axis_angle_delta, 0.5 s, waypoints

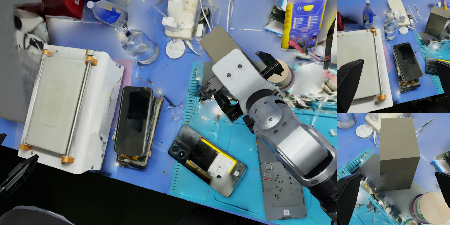R 324 -37 116, 61 52 -60, 64 -77 -2, 82. L 153 284 283, 77 -30 -57, -34 -94 3, 82. Camera 170 -197 718, 12 43 -90, 10 -90 -42

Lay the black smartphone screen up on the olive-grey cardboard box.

right position: 0.2 0.2 0.6; rotation: 0.42 -0.87 0.25 1.1
